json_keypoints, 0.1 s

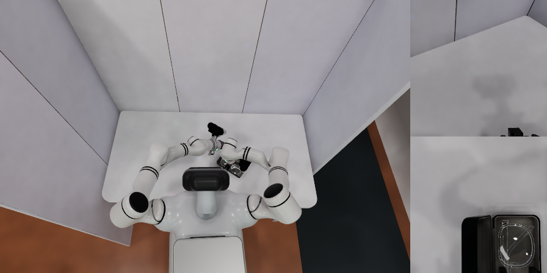R 330 -151 34, 14 -11 -98, -77 61 -18, 34. L 433 -146 76, 34 -53 -77, -68 -71 19, 0. Camera -183 6 1336, 48 -2 -88, -5 -100 -1
{"right": {"points": [313.4, -138.3, 152.2, 351.0, -167.6, 38.8, 309.4, -135.0, 29.3]}, "left": {"points": [391.4, -81.4, 168.2, 425.9, -152.7, 77.5, 439.5, -138.6, 73.7]}}

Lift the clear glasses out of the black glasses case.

{"right": {"points": [314.1, -139.3, 146.4, 351.8, -168.6, 33.1, 310.2, -136.0, 23.5]}, "left": {"points": [391.5, -81.4, 168.2, 425.7, -152.8, 77.5, 439.3, -138.6, 73.7]}}
